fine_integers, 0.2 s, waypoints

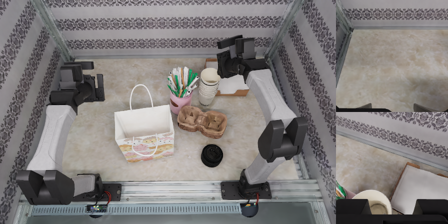R 447 -224 220, 70 29 -65, 39 -92 0, 20. L 337 305 223, 74 0 -68, 0 -100 -1, 73. Camera -164 2 955, 50 1 -87, -1 -100 -1
44664,-22380,21950,-26641,-5332,-12173,2014,33726,30526,22308,-28703,91,-12641,7295

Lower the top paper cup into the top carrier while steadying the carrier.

45234,-22082,20643,-26707,-5238,-12206,2210,33723,30526,22298,-28705,91,-12637,7295
